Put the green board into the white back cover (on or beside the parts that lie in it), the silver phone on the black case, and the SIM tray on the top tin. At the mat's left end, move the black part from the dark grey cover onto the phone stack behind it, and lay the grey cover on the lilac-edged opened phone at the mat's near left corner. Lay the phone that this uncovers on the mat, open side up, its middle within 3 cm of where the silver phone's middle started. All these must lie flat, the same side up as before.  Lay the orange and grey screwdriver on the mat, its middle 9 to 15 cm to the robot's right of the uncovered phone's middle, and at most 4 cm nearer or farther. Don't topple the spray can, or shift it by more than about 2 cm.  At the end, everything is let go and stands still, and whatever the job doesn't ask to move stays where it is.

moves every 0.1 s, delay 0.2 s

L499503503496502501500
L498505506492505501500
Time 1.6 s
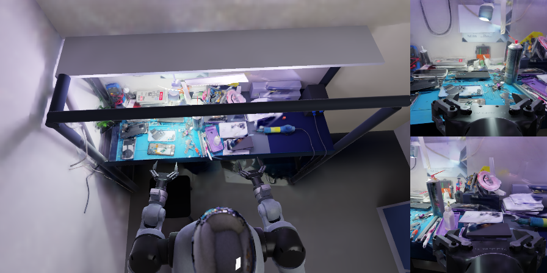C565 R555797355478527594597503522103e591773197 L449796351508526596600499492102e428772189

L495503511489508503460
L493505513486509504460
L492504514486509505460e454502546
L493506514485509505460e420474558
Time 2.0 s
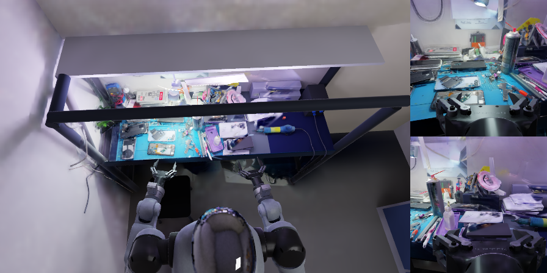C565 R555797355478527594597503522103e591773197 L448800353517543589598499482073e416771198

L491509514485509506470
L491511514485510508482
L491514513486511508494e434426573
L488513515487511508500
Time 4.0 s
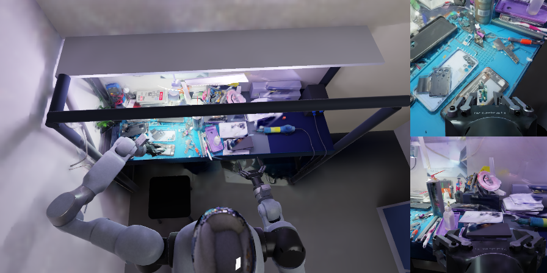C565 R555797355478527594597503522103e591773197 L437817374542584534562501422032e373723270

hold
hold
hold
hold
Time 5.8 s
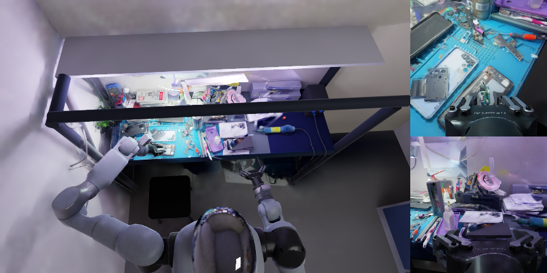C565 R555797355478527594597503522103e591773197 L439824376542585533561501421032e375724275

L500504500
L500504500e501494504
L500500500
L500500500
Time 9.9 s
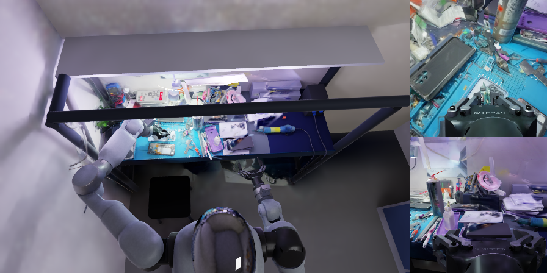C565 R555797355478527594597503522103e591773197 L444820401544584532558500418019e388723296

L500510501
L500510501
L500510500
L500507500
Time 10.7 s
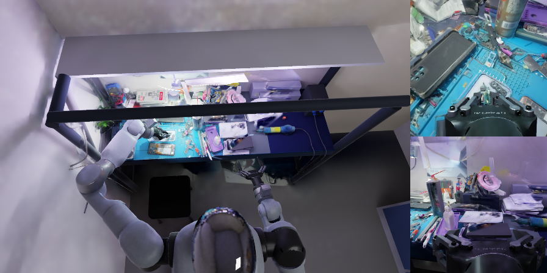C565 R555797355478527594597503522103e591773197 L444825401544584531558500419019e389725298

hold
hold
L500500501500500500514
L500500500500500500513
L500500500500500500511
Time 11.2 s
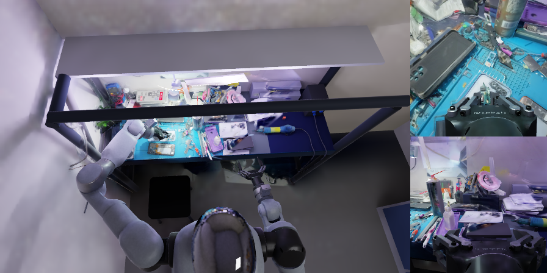C565 R555797355478527594597503522103e591773197 L444825401543584531558500419019e389724298

hold
hold
hold
hold
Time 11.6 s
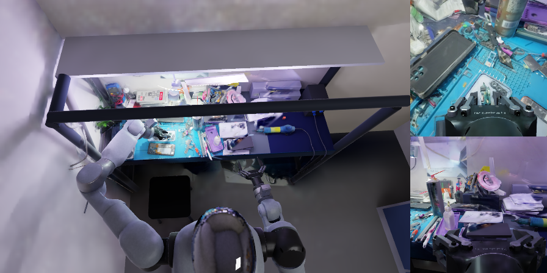C565 R555797355478527594597503522103e591773197 L444825401543584531558500419030e389724298

L499491499
L497482497
L491482489500508500540
L488489480500516500540
L483497478499518501540
L481501479499518502526
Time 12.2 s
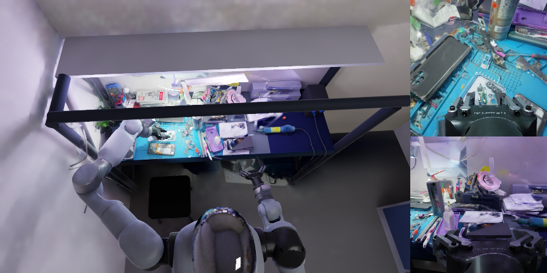C565 R555797355478527594597503522103e591773197 L443819396548584526547500412060e388721297

L482502480500518502514
L483502479500518501506
L489502488499510501500
L490502491500509501500
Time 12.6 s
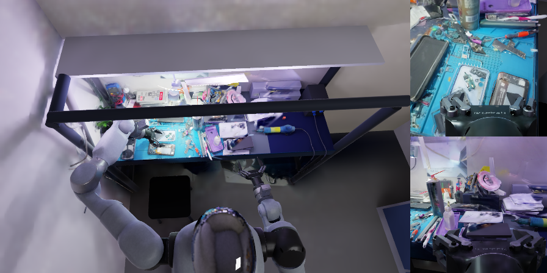C565 R555797355478527594597503522103e591773197 L436820387551585512521501402084e387719297

L493501487500512501500
L489502487500511501500
L493501493500506501500
L495501495500505501500
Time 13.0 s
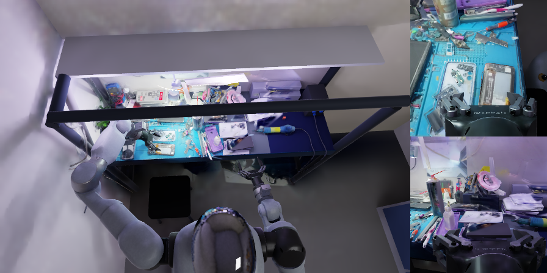C565 R555797355478527594597503522103e591773197 L433820382552585504507501400085e387718297

L496500493500506501500
L495501493499506501500
L495501494499505500500
L494501495500505500500
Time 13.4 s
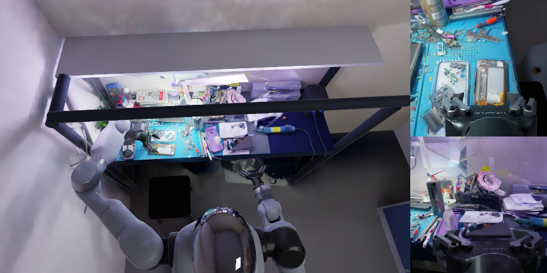C565 R555797355478527594597503522103e591773197 L432820379551586500499500400085e388718297

L494501493500505501500
L495502494500504501500
L498501497
L498500499
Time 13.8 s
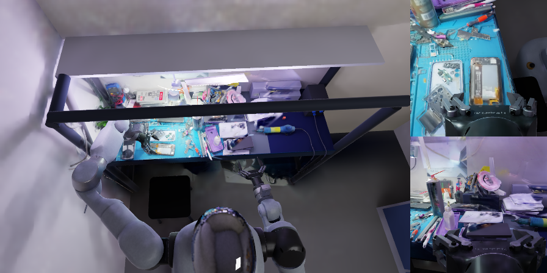C565 R555797355478527594597503522103e591773197 L430821377551586497492501400085e388718298

L498500499
L498500499
L498501499
hold
hold
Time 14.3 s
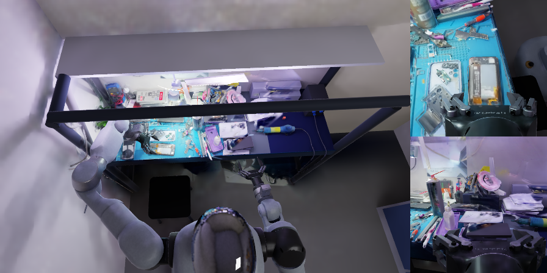C565 R555797355478527594597503522103e591773197 L430821377551586496492501400085e388718298

hold
L505506499
L510511498
L509513498
L505512499
L501509501
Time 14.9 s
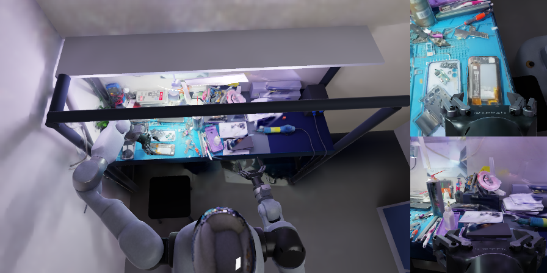C565 R555797355478527594597503522103e591773197 L432824376550586496492500400085e388719298

L500507501
L502503501500500500460
L502502501500500500460
L501501501500500500460
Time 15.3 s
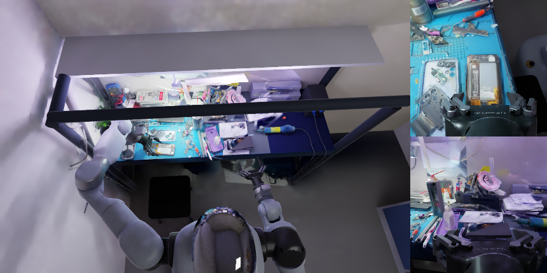C565 R555797355478527594597503522103e591773197 L432826376550586496492500400075e389720299

L501501501500500500460
L501501501500500500460
L501501500500500500460
L501495500
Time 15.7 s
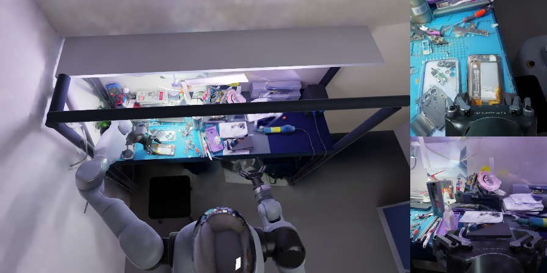C565 R555797355478527594597503522103e591773197 L432826377550586496492500400072e389720299

L501489500
L501479501
L500472502
L501480502
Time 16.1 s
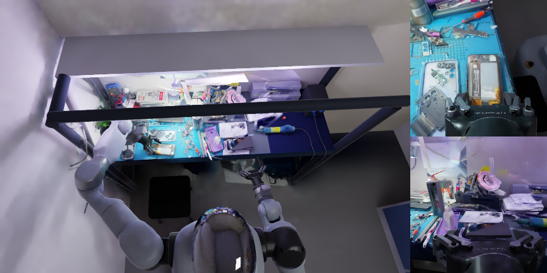C565 R555797355478527594597503522103e591773197 L432823376550587495492500400072e389719298

L502492502
L502499500
hold
L501498500
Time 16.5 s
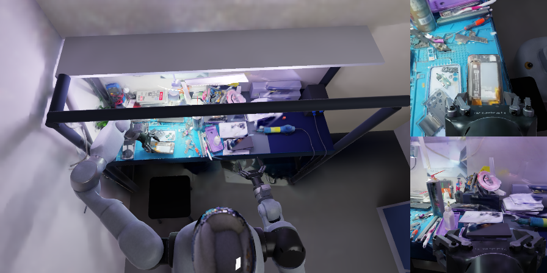C565 R555797355478527594597503522103e591773197 L432819376550586496492500400072e388717298

L501498500
hold
L500499502
L500499501
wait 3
L504499513500495500490
L507499525501491500490
L510499534501488500490
L509500534501486500490
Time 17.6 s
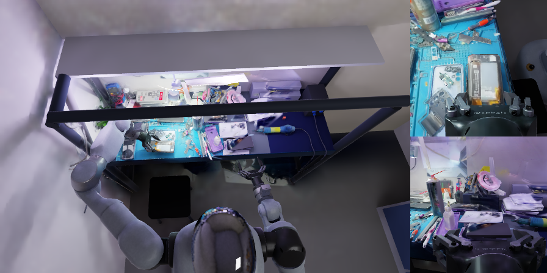C565 R555797355478527594597503522103e591773197 L433818381550586500498501400073e389717299

L507500533501487500490
L507500532501488500490
L508500535501487500490
L508499533501488500490
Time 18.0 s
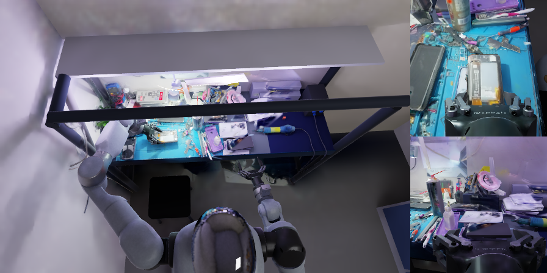C565 R555797355478527594597503522103e591773197 L437817395550586510517502401073e394719304

L508499533501487501490
L508500535501486501490
L509500533500488500490
L508500532500488500490
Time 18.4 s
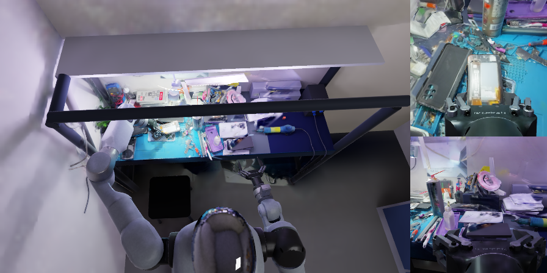C565 R555797355478527594597503522103e591773197 L440817409546586520535503406073e400721309

L504500531501488501490e519510511
L504500527501490501490
L505500521501492500490
L503505515500494500490
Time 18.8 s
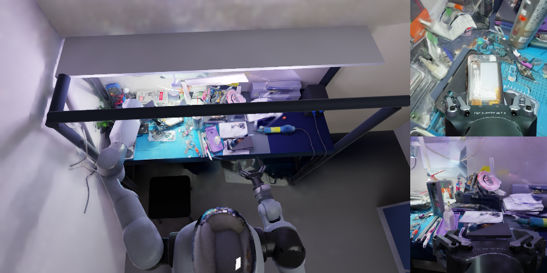C565 R555797355478527594597503522103e591773197 L443816421542586528549504413073e408723314

L500509510500495500490
L500510507500496500490
L500508506
L501506506500498500490
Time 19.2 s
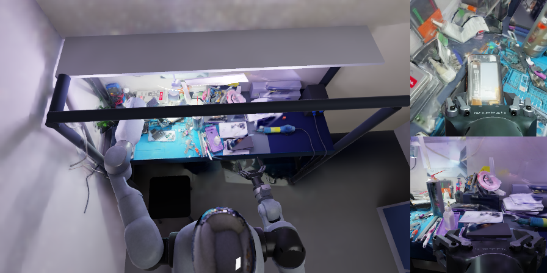C565 R555797355478527594597503522103e591773197 L443818426540586531555504417073e413725317

L501506505
L500507505500498501490
L501507505500498501490
L501505503
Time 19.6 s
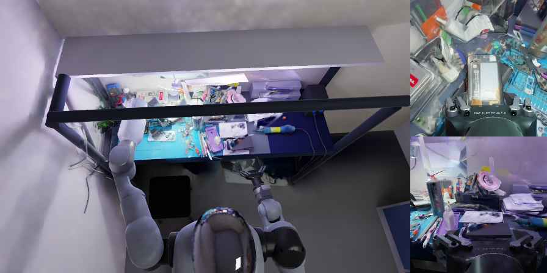C565 R555797355478527594597503522103e591773197 L444820428539586532557505418073e416727318

L500502501
hold
hold
hold
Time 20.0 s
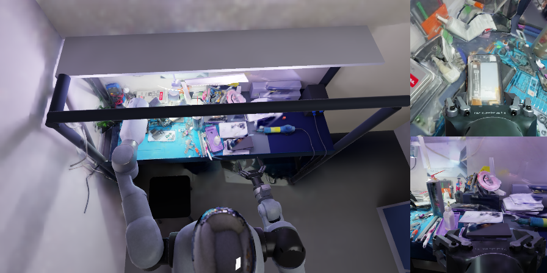C565 R555797355478527594597503522103e591773197 L444821429539586532558505418073e418728319

L500501500500500500514
L500501500500500500513
L500501500500500500511
hold
hold
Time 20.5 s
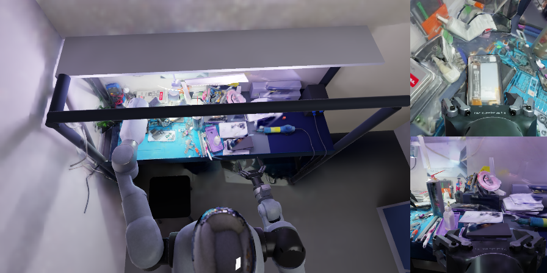C565 R555797355478527594597503522103e591773197 L444821429539586533558505419083e418728319

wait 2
L499492499
L498484498
L504481489502505496460
L512485480503511493460
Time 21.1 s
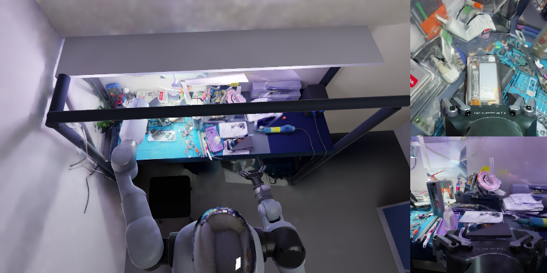C565 R555797355478527594597503522103e591773197 L444819428539586532558505419084e415727318

L517495473502515492460
L521500473502516491472
L518505474501515491484
L511506477501512493493
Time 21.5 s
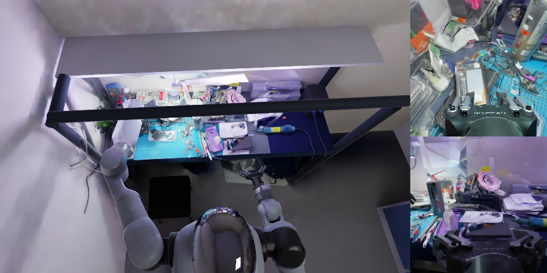C565 R555797355478527594597503522103e591773197 L451815420554580528542503409034e408726314

L507505485501508495500
L507505488500506496500
L505507491500505497500
L505507492500504497500
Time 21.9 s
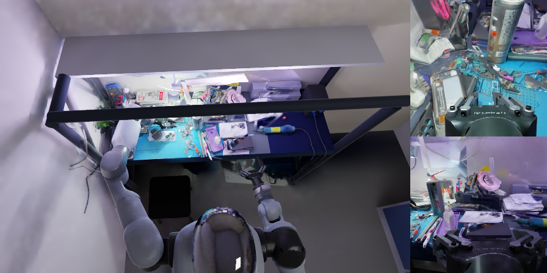C565 R555797355478527594597503522103e591773197 L455817413564574521529502404028e408730313

L504506493499503497500
L502505494499503498500
L503504496500503499500
L502504496500503498500
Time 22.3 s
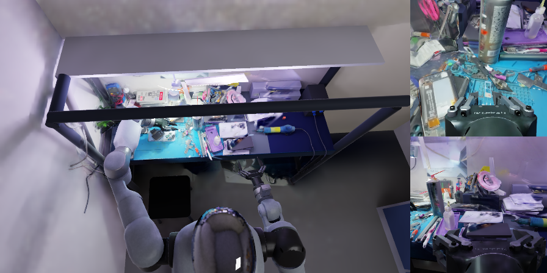C565 R555797355478527594597503522103e591773197 L457820410568572517523500403028e411732314

L503504495500503498500
L500504497
L499501498
hold
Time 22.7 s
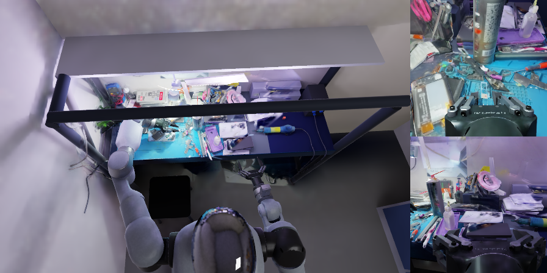C565 R555797355478527594597503522103e591773197 L459821409569570514520500402028e413734315

hold
hold
hold
L502502501
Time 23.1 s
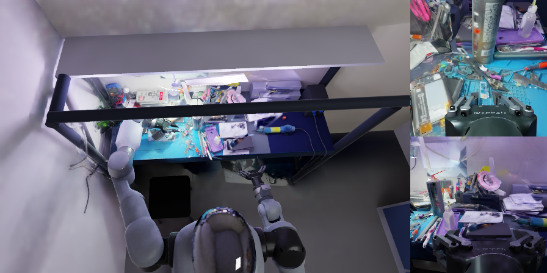C565 R555797355478527594597503522103e591773197 L459821408570570514520500402028e413734315

L505503501500500502500
L507504502500501503500
L508504501499502503500
L506504502
L504504502500500502500
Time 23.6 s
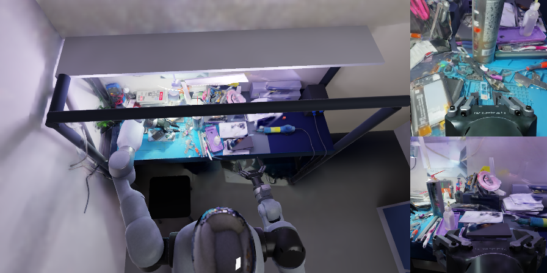C565 R555797355478527594597503522103e591773197 L461823409568572513519500402028e414734315

L501505501
L501505499
L500505499
L500505500
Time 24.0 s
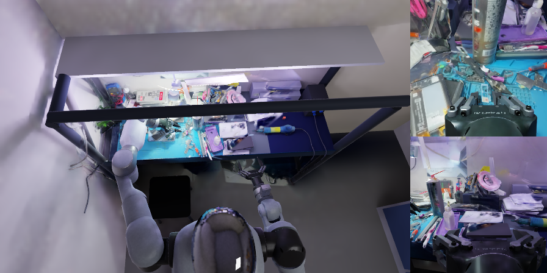C565 R555797355478527594597503522103e591773197 L462824410567573513519501402028e417734317

L500504500
L500504499
L500504499
L501504500
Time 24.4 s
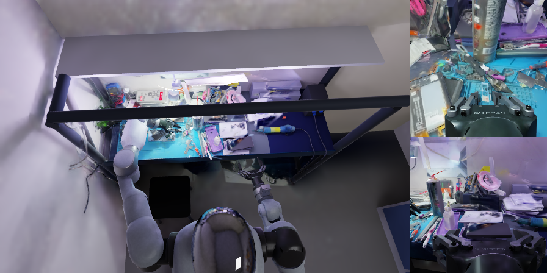C565 R555797355478527594597503522103e591773197 L462826410566573514519501402028e418735317

L501504499
L500500500
hold
hold
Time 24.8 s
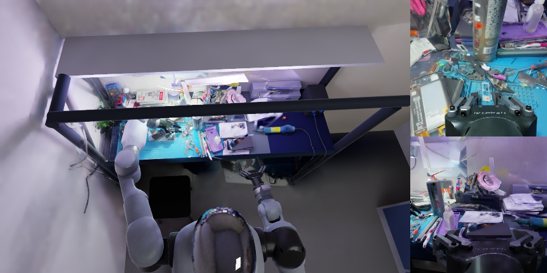C565 R555797355478527594597503522103e591773197 L462826410567573514519501402028e419735317

hold
L500500500500500500473
L500501500500500500473
L500500500500500500483
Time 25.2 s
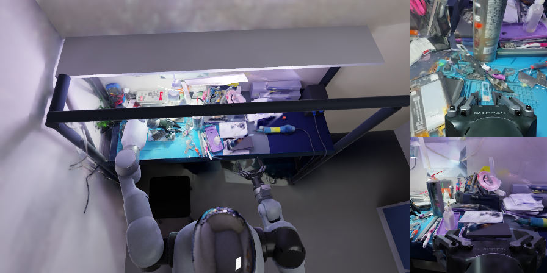C565 R555797355478527594597503522103e591773197 L462826410567573513519501402018e419735317

L501500500500500500488
L501500500500500500488
L500500500500500500488
L500495500
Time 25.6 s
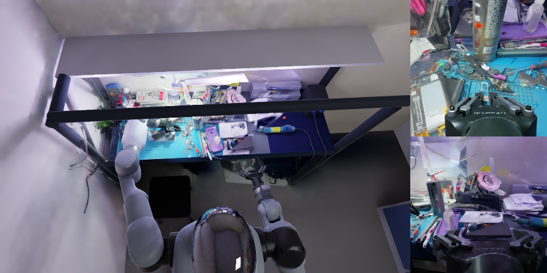C565 R555797355478527594597503522103e591773197 L462826410567573513519501402013e419735317

L500489500
L500480501
L500475501
L501483500
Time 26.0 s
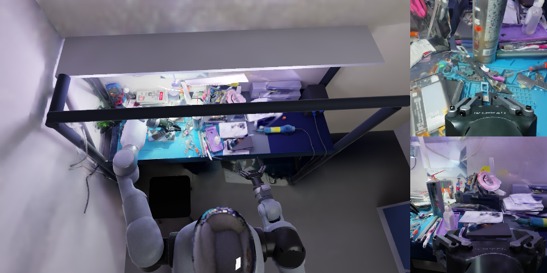C565 R555797355478527594597503522103e591773197 L462822410566574513519500402013e416733317

L502494500
hold
hold
hold
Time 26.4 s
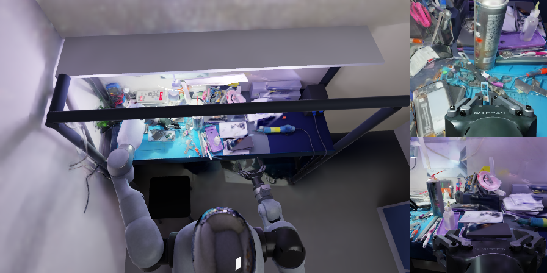C565 R555797355478527594597503522103e591773197 L462818410567573514519501402013e413731315

L495498507500494499490
L489495514500489499490
L482492519501484499490
L481489524501481498490
L483488524501481498490
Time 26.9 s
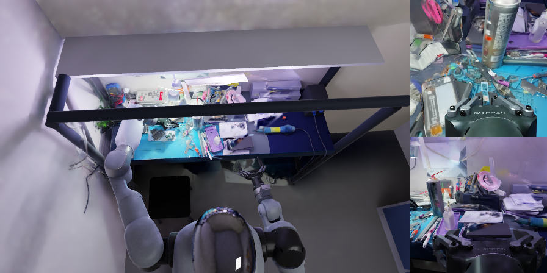C565 R555797355478527594597503522103e591773197 L457817415564573524534501406013e409730313

L483490524501481498490
L483491523501481498490
L481492524501480498490
L482491524501480498490
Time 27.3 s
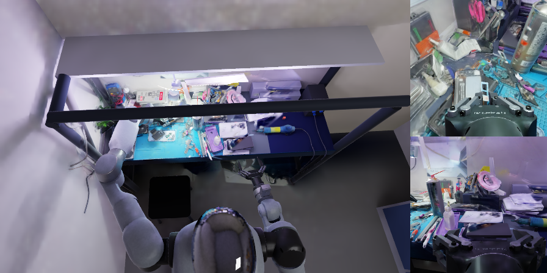C565 R555797355478527594597503522103e591773197 L448813426556571542560501420013e402730309

L482492524501481498490
L482493524501481499490
L481494525501480499490
L481493524502480498490
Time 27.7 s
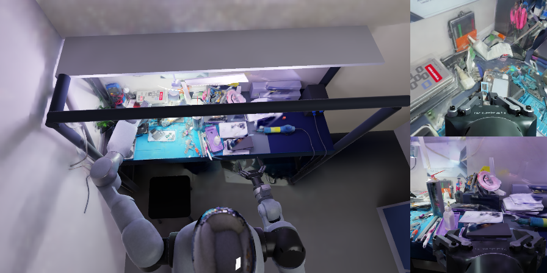C565 R555797355478527594597503522103e591773197 L439811436542570558580501441013e400731306

L481494524502480498490
L483496524501481499490
L483496525501481499490
L480496526502480499490
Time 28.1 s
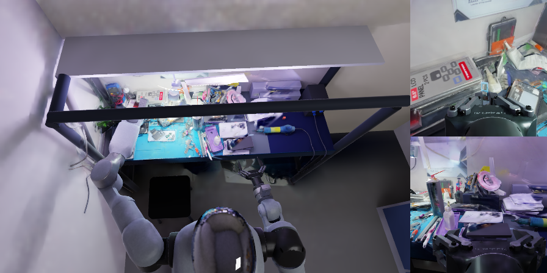C565 R555797355478527594597503522103e591773197 L430809446524568569594501466013e402734306

L477498525502479499490
L488499515501488499490
L490499513500490499490
L483498515500487500490
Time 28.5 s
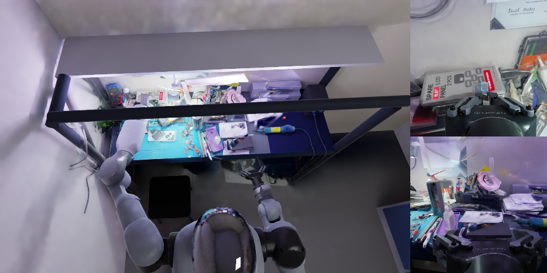C565 R555797355478527594597503522103e591773197 L423808454507566574600501490013e408737310

L486496516501487500490
L492497510501493499490
L492503506501495499490
L492506506501495500490
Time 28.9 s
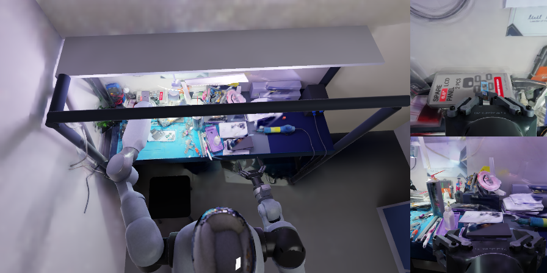C565 R555797355478527594597503522103e591773197 L419808459496566575600501505013e415738314

L496507506501496500490e511497507
L496506505500496499490e510496506
L491504504500496501490
L494504504501496500490
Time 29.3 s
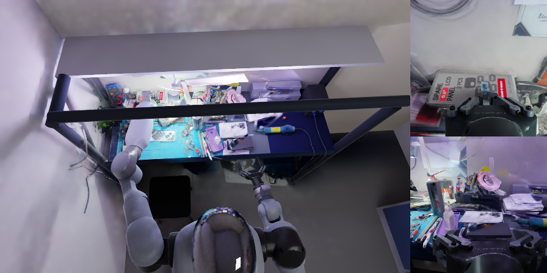C565 R555797355478527594597503522103e591773197 L417811461492566575599501510013e419738316

L496505504501497500490
L496505503
L497502502
L497500501
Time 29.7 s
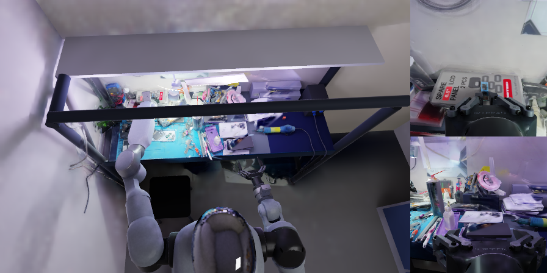C565 R555797355478527594597503522103e591773197 L415813462489565575599501514013e422738318

hold
hold
hold
L500500500500499500522
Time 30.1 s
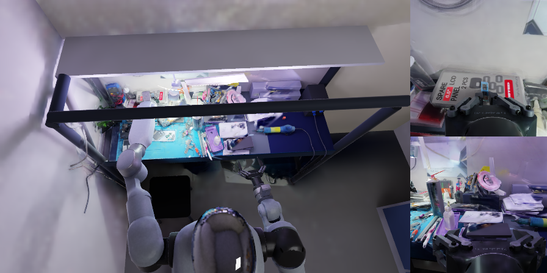C565 R555797355478527594597503522103e591773197 L415813462488565575599501514013e423738318

L500500500500499500522
L501500500500500499518
L501500500500500499506
hold
hold
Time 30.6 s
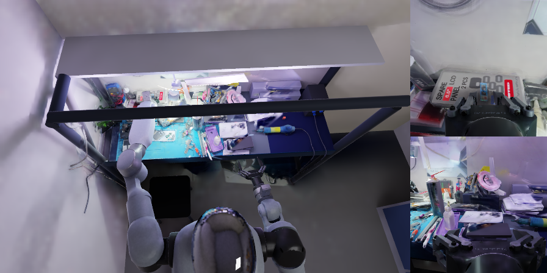C565 R555797355478527594597503522103e591773197 L415813463488565575599501515033e423738318

hold
L499491497
L499483495
L495483486499493500521
L492488477497487499521
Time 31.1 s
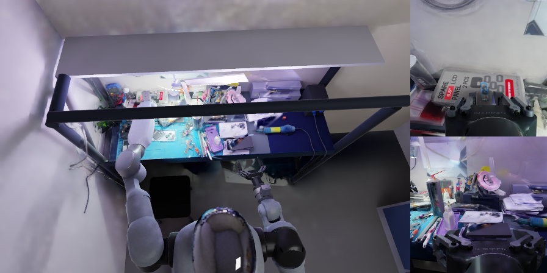C565 R555797355478527594597503522103e591773197 L413810461487566574599501516034e420738316

L495496473497485498515
L491499474497484498500
L489503474497483497500
L486502474497483497500
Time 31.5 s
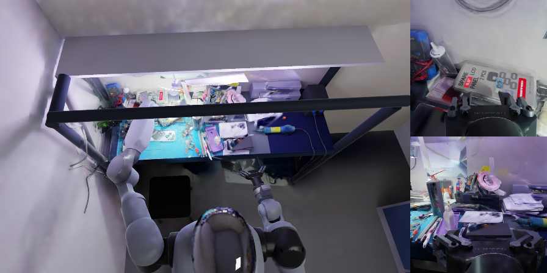C565 R555797355478527594597503522103e591773197 L408809450472570566592501538054e413741312

L484502474497483498500e496503496
L484503474497482498500e497501498
L483502474497482498500
L484503474498483497500
